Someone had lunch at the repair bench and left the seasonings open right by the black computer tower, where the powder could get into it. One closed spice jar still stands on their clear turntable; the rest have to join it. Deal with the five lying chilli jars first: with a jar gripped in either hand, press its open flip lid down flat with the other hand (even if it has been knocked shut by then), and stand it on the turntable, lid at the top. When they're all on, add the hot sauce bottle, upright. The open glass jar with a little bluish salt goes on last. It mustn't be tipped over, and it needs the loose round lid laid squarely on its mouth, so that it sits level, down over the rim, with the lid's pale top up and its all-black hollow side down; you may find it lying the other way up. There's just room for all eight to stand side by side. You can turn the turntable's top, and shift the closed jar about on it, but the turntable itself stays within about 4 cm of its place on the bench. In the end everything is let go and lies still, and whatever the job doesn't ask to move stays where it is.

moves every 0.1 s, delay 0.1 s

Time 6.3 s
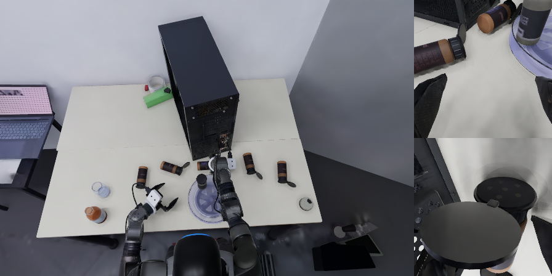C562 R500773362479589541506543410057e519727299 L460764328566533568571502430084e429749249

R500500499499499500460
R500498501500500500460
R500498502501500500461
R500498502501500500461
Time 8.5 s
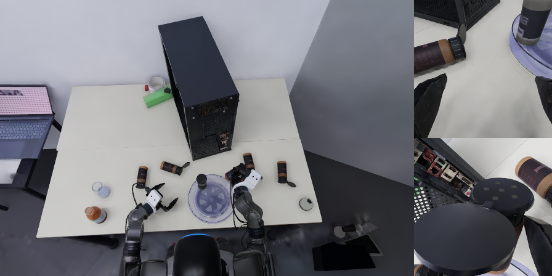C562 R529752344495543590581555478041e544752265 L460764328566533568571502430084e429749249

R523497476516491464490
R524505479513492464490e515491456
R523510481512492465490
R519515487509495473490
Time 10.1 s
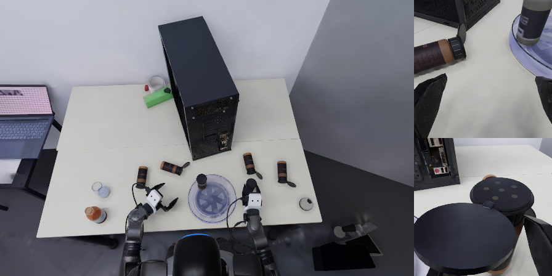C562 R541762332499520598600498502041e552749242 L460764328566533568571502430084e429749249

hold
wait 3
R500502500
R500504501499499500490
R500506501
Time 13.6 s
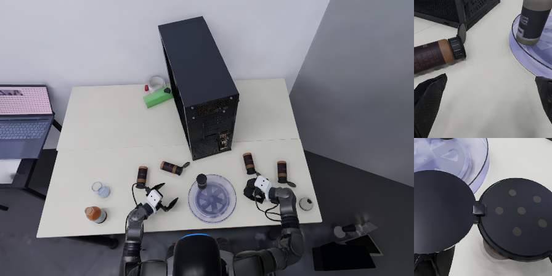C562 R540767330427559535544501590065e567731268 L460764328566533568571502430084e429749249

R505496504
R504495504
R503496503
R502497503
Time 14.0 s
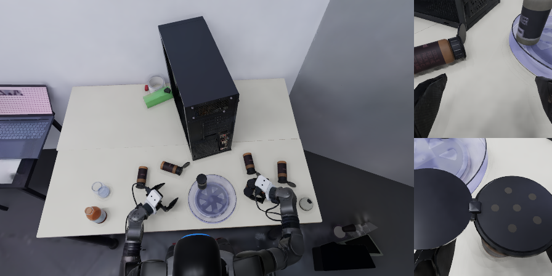C562 R541767330427559535545501590065e567730268 L460764328566533568571502430084e429749249

R502498502
R501499501
hold
hold
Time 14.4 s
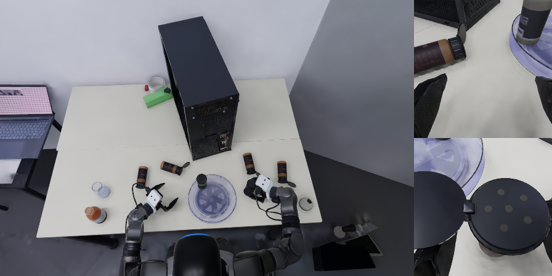C562 R541766331428559536545500589065e567730268 L460764328566533568571502430084e429749249

hold
R500500500501500500460
R500500500500500500460
R500500500500500500460
R500500500500500500461
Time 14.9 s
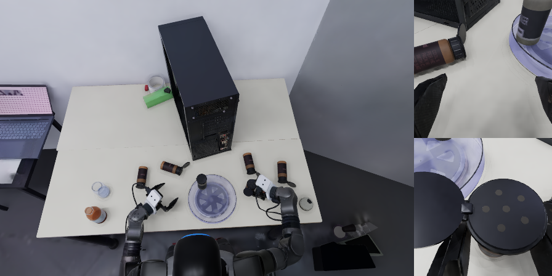C562 R541766331428558537545500589041e567730268 L460764328566533568571502430084e429749249

R500500500500500500461
R500500500500500500461
R500496500 L501497498504503503500
R499492500 L502495497508506506500
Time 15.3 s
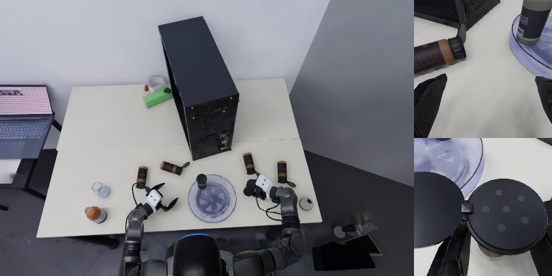C562 R541766331428559537545500589041e567730268 L460764328566533568571503430084e429749249

R493477500503498500490 L506488493518512512500
R486463500506496500490 L510483489525516516500
R467457500514490498490 L514480485531520518478
R449458499520486498490 L517478484534521518478
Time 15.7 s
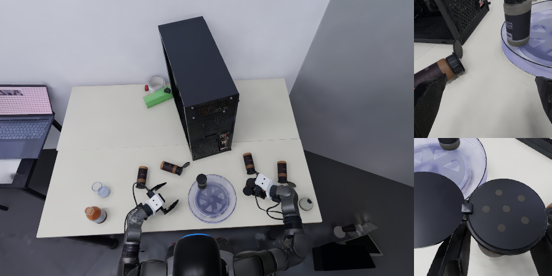C562 R539759330428559536542496591041e569727267 L463759325571529564558528424079e427748248

R438461498526483496490 L515476483533523515460
R436462497529482495490 L513475482530524512467
R438461496532482492490 L506473483526526507460
R438460494533482492490 L501472485523528504471
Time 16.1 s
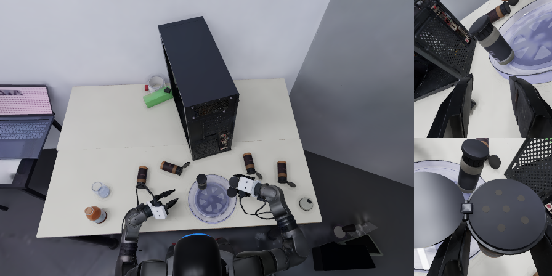C562 R519746330423552538522466591041e569726268 L468752319583521551527565429027e426746250

R437467495533483492490 L505473488519528499479
R434476496532485492490 L514476491516527497494
R437490498528488493490 L518486495509517497500
R441499499524490494490 L517495499503508497500
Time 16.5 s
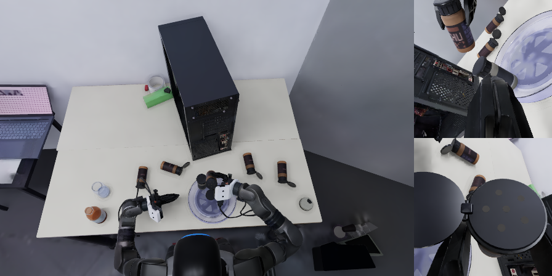C562 R496734328418542540500432573041e564727276 L472743315596514525504581441000e425744261

R458504500516494496490 L510500500
R472505501511496497490 L505499501
R487503501506499499490 L501498501
R493499501504499500490 L501497501
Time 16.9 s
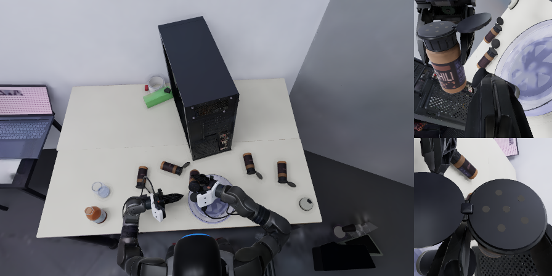C562 R483735327417539540491420559041e558730283 L475743314597513521502581442000e427744263

R497497501 L500498502
R497496501 L500498502
R497495501
R497495501
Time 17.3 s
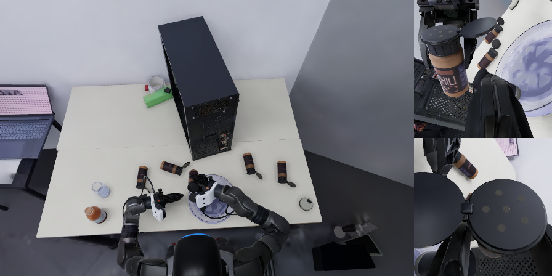C562 R482736328417539541491419558041e557730284 L475743314597512521502581442000e427744263

R498497501
R498498501
hold
hold
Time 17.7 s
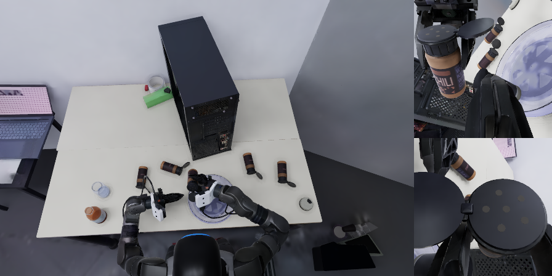C562 R481735328417537541491418557041e557730284 L475743315597512521502581442000e427744264

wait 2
L506500500
L512500500
L527501499
L538503498
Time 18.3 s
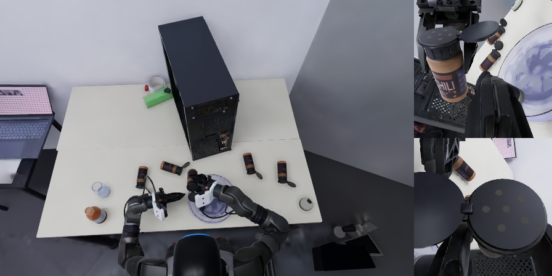C562 R481735328417537541491418557041e557730284 L478742315597511522504581442000e428745263

L534497488
L524493480
L513480477500499503500
L507469478501498503500
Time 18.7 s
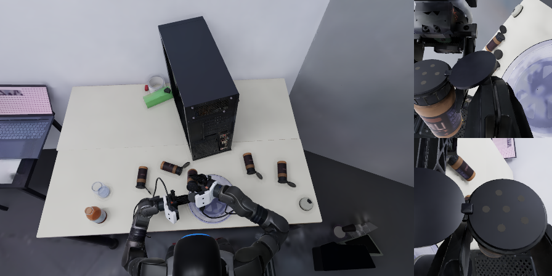C562 R481735328417537541491418557041e557730284 L488740311597511521503581441000e430747261

L501463493501494505500
L499461506500491505500
L495473520499487507500
L491485525498485508500
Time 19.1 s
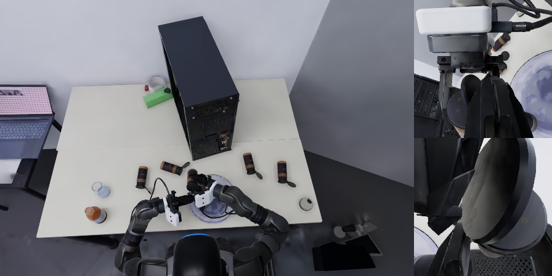C562 R481735328417537541491418557041e557730284 L489727310594518528502582443000e425744262

L492498523498489506500
L494505519500493504500
L496508513500497501500
L498507509
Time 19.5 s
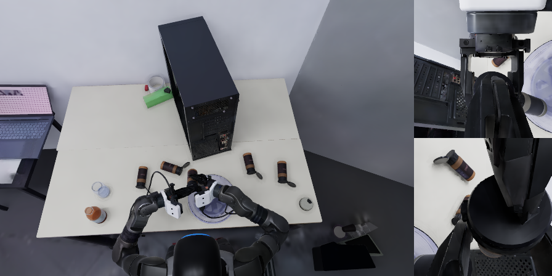C562 R481735328417537541491418557041e557730284 L487725317590523537503581441000e424740266

L498504506
L498503505
R499499498 L491497495
R499499498 L485491485
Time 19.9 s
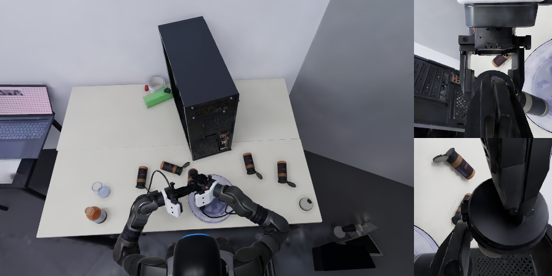C562 R481735328417538542492418557041e557730284 L487726317590523536503581442000e424741266

R500499498 L474489483
L469488486
L477492494
R501501501 L488495498
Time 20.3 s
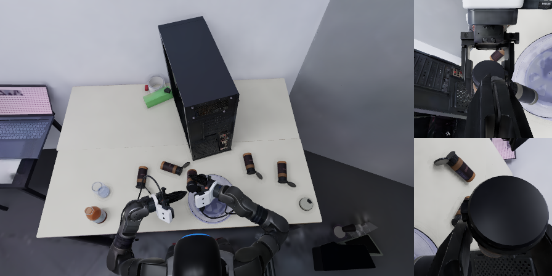C562 R481735328416537541491418556041e557730284 L479723312589524537503581441000e421739260

R501501501 L496499500
L497501501
L497502501
L497502501
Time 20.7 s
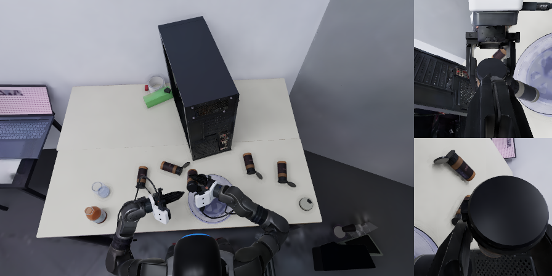C562 R481735328417537541491418557041e557730284 L478722312590523538503581442000e420739259

L498501501
hold
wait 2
R506498503495502501490 L491504498500499500500
R512497506490504501490 L483506495499498498500
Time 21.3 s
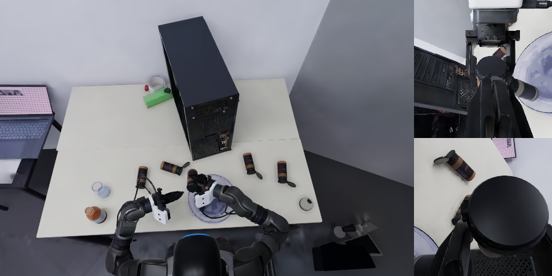C562 R481735328417537541491418557041e557730284 L477723312589524538503581442000e420739258

R528495512478508502490 L466510487497495494500
R540494517468511503490 L453511481496492491500
R552500516461512505490 L444509477490485490500
R556508513459511506490 L442504477486480489500
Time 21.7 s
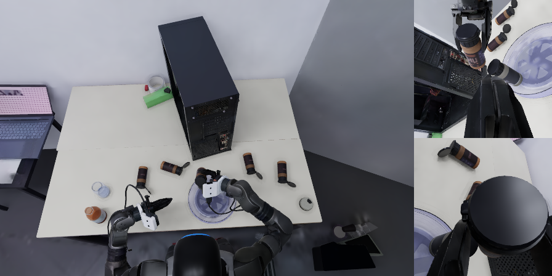C562 R492734332421548537498437578041e559727284 L464729307587522544514575436000e421741246

R542521511458511508490 L455499481487482491500
R526530511458511510490 L468496487491486493500
R506544510466509509490 L484496494496493497500
R496555508474506506490 L494497497498497498500
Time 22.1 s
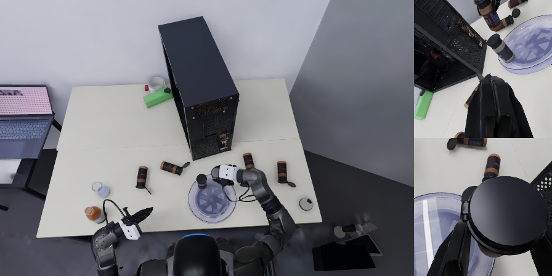C562 R504740335421557524512476596041e560724285 L450730301579521558534563430000e422739232

R494549505486503503490 L500498499
R497540503494501500490
R499526501 Le497494497
R499517501 Le497494497
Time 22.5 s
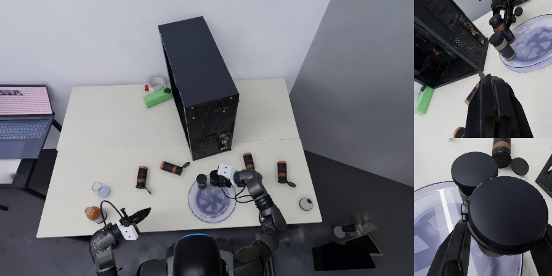C562 R503758337420558515519501598041e555731286 L448729300577521560537562431000e422738231

R500509501 L502499499
R499506500
R498503499
R498501499
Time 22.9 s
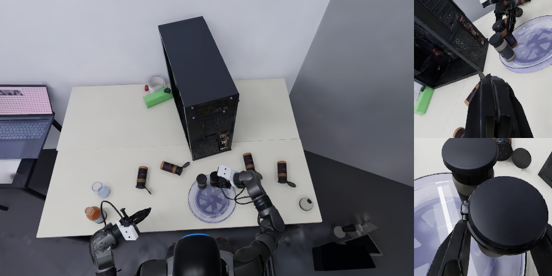C562 R503762337420558515519500598041e554732286 L448729300578521560537562431000e422737230

R498500499
R498500499
R498499499
hold
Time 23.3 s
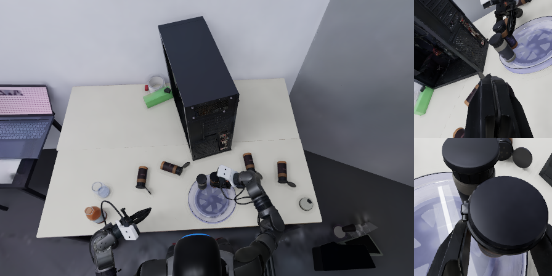C562 R503762337420558515518500598041e554732286 L448729300578521560537562430000e421737231

hold
R499499500500500500515 L502503509501499506500
R499499500500500500515 L503505518502497511500
R499499500500500500512 L507512539502494525500
L509517555502491534500
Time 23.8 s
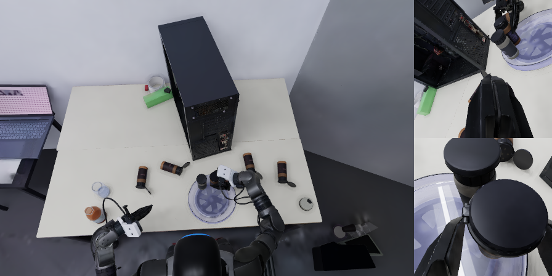C562 R502762337420558515518500598054e554732286 L450730304575526561532566432000e419735234

R504499499 L509520556501491537500
R507496498 L505522550499491533500
R516488496 L502522541497493528514
R523481493 L500520535497494524506
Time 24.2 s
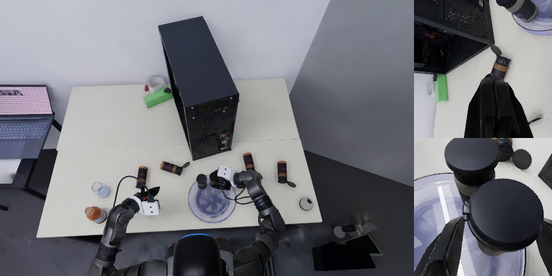C562 R504760337420558515518500598054e555731285 L454735323555552565506575434002e412726250

R531469489504500502500 L499521531495494522514
R533460485508500504500 L499521530495495522511
R528462481518499506500 L500523530493495525527
R520466479527499508500 L500527531491496528520
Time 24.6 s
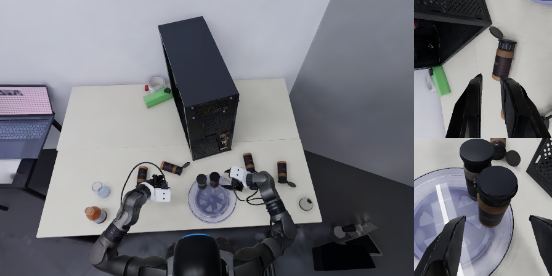C562 R515751333419556519519495598054e563727279 L456741334538568563489571431022e414721266

R521462477535498506500 L503527534490496533529
R526450478539498504500 L504528535489496537520
R526449479539500502500 L505521531489496541525
R525454480537503502500 L504514526490495544516
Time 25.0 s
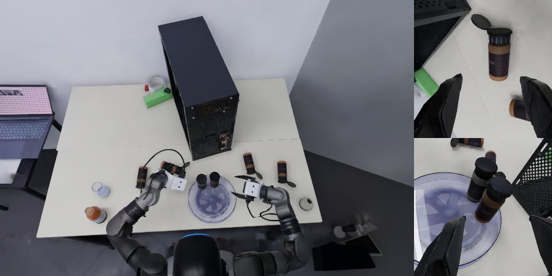C562 R524742325415541534519464591054e570727263 L461751344511585551465551421058e426719284

R519466485528504501500 L501513520492496536508
R515477490521504499500 L496514516493495528500
R508488496511502499500 L491513513497496517500e526491509
R505496498505501499500 L494509512501498509500e516492505
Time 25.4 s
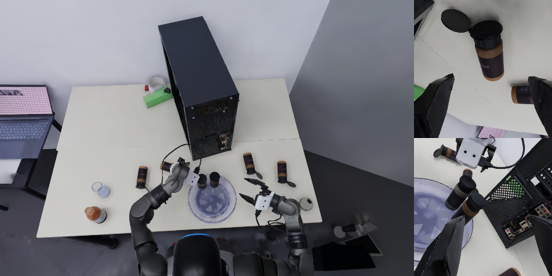C562 R530731320416525548524438575054e571728253 L463760348476590537452522415070e442717296

R503500499 L495502508502498503500
R504502500 L499496507503499501500
R504503500 L501490507504500501500
R503504500 L502489507504500501500
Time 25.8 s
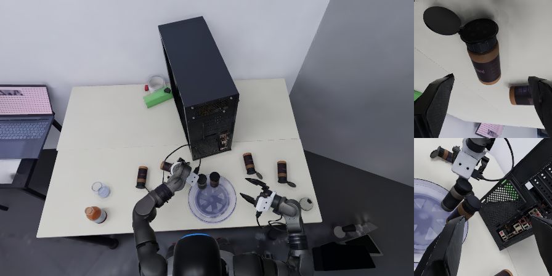C562 R530730320416523548524435573054e570728252 L461764349471589535452518414070e445716297

R503503499 L502489507504500501500
R502502499 L502488507504500501500
L502491505503500501500
L501494503
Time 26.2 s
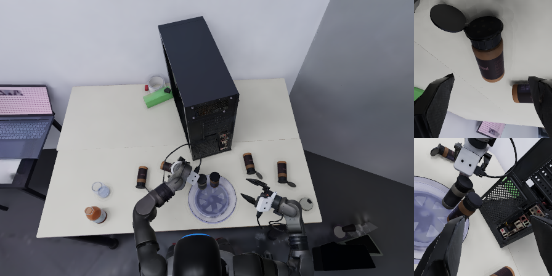C562 R531731320416524549524436573054e570728252 L461762350471589536452519415070e446715297

L499496502
L499498502
L499499501
L500499501
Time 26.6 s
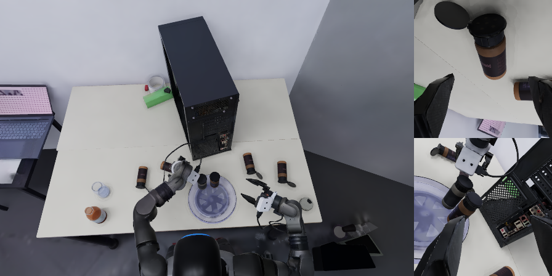C562 R531731320416524549524436573054e570728252 L461761350470588537452520415070e446715297

hold
hold
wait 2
L494504502500498497500
L487508504501495494500
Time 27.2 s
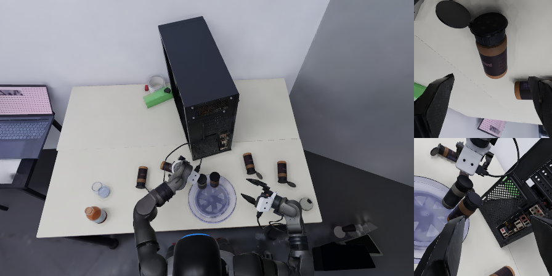C562 R531731320416524549524436573054e570728252 L461761351470588538452520415070e446715297

L485524508500494492494
L488538511499494492494
L494541511499496495500
L497536509499497497500
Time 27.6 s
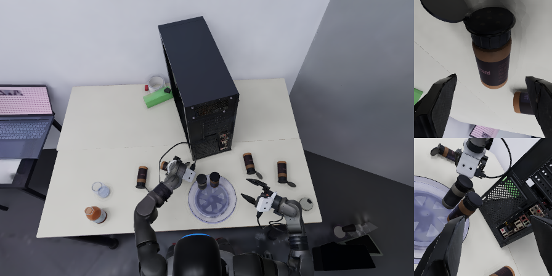C562 R531731320416524549524436573054e570728252 L457769354474589538458525413065e447719296

L498525505
L496517502
L496510499
L498507498
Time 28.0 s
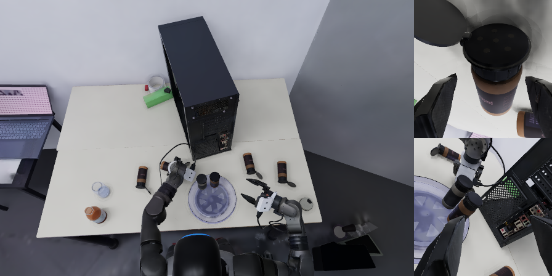C562 R531731320416524549524436573054e570728252 L457776357474589538460526412065e453722297

L500505497
L500505497
L500505497
L500504497
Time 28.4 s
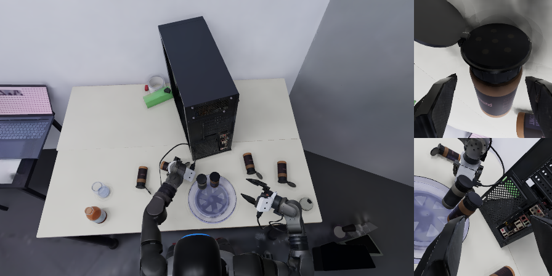C562 R531731320416524549524436573054e570728252 L457777357474589537461526412065e453722297

L500503498
L500502498
L499502499
hold
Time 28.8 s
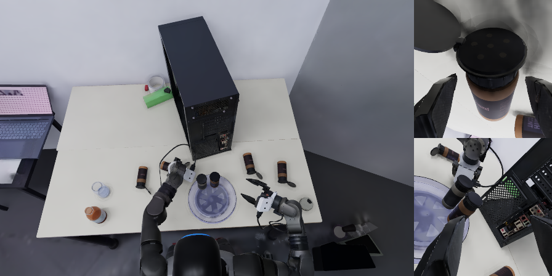C562 R531731320416524549524436573054e570728252 L457778356475590537460525412065e453722296

hold
hold
hold
hold
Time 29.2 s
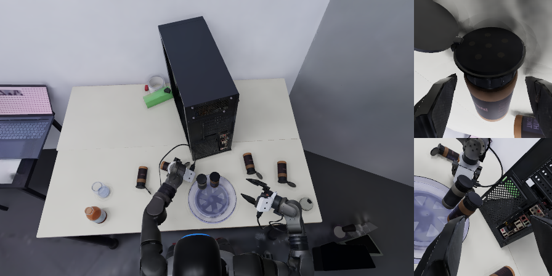C562 R531731320416524549524436573054e570728252 L457778356475590536461525411065e453722296

L501500500500500500460
L500500500500500500460
L500500500500500500460
L500499500500500500460
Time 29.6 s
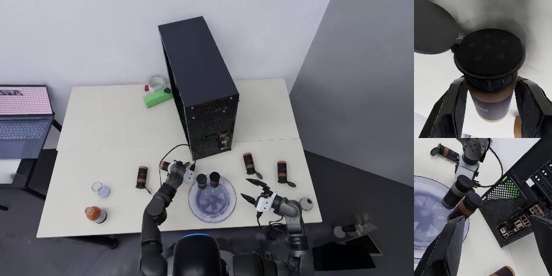C562 R531731320416524549524436573054e570728252 L457778356475590536461525411042e453723296

L500499500500500500460
L500500500500500500460
R492496504502497499500 L499495500
R484491507504493499500 L499489500
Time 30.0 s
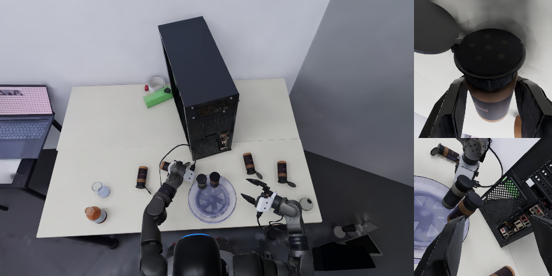C562 R531730320416524549524435573054e570728253 L457778356475590536461525411042e452722296

R467485512508486499490 L501474500502502496490
R455483515511482499490 L502460501505504493490
R455483516512478499464 L507455498508509481490
R463488516511477498469 L517458493509515470490
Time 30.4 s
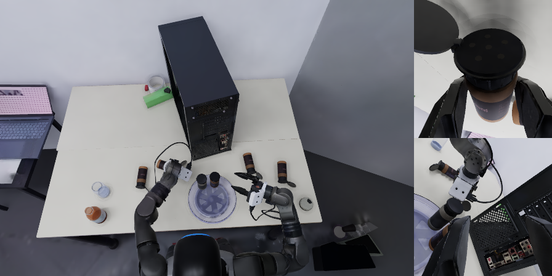C562 R519722325408517536512425565038e568729265 L454770355479590538460528413042e444719295

R466493517508479498469 L534456483511519464490
R464497517507481497484 L552451475512522462490
R468503512503488497500 L562446468514522458490
R474506507501494497500 L561444464514521456490
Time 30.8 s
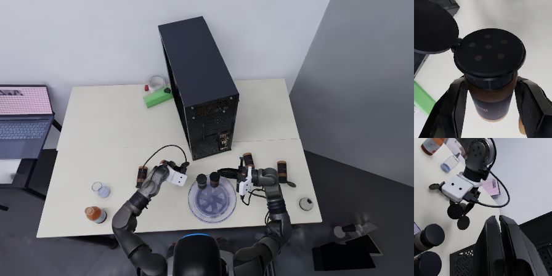C562 R505717330402514514496417556000e559730283 L462758348521585548461552424042e427718286

R485507502500498497500 L555446463512520453490
R491501501 L549448464510519452490
R496498500 L538453467507518454490
R496497500 L532456469505517456490
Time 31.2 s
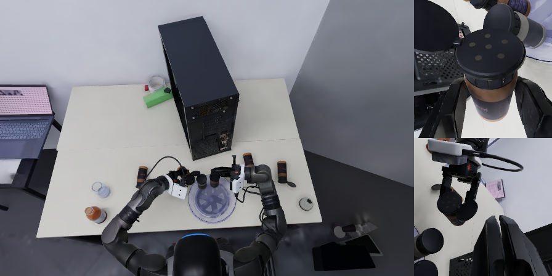C562 R501719332402516511493417556000e555730286 L478747337564561547477573436042e420722277

R496497500 L521464478504513466490
R496497499 L513472486503508476490
R497499500 L505480495503504487490
R498499499 L502485498502501492490
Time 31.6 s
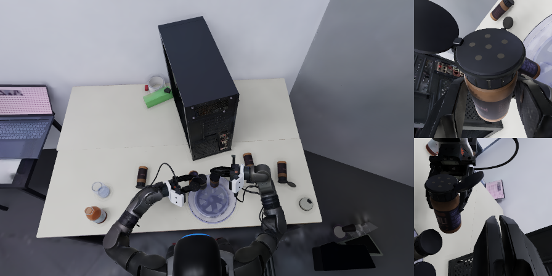C562 R501719332402516511492417555000e555730286 L488737327590528535499580440042e420728273

L500489500502500495490
L500489500502500496490
L500490500502500496490
L500490501502500496490
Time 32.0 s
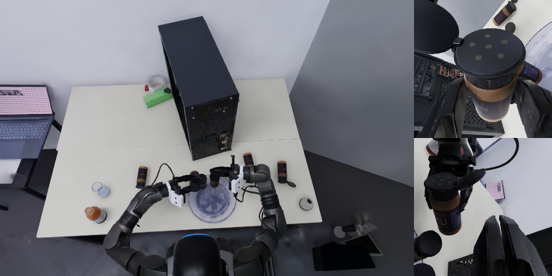C562 R500718331402516511492417555000e555730286 L488736327591525534500580441042e420729273

L500492501501500497490
L500495500
L500498500
hold
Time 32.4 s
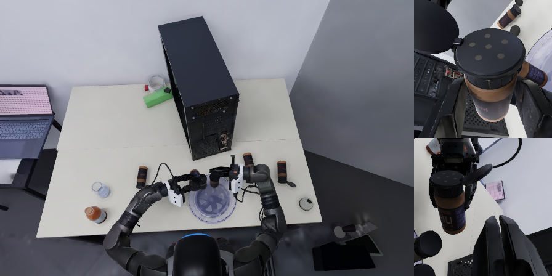C562 R500718331402516511492417555000e555730286 L488734327591522534503581442042e420729273

hold
hold
R496501503496499499500
R492501506492498498500
R478502505492498498500
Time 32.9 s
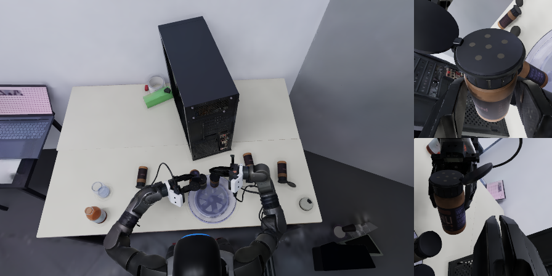C562 R499718332402517510491418556000e555730287 L488734327591522534503581442042e420729273

R466504502493498499500
R464501492496499499500
R467497484
R480496473500501498500
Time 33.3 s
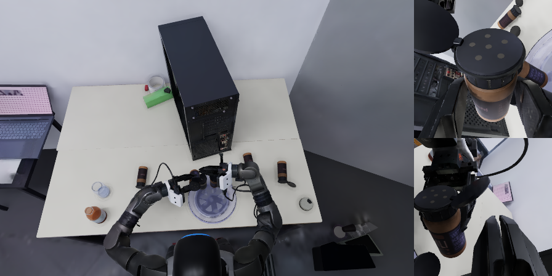C562 R489718331402519507489422562000e552729289 L488734327591522534503581442042e420729273

R491497467500503497500
R494507465501506494500
R491513466501507494500
R494521480502510492500
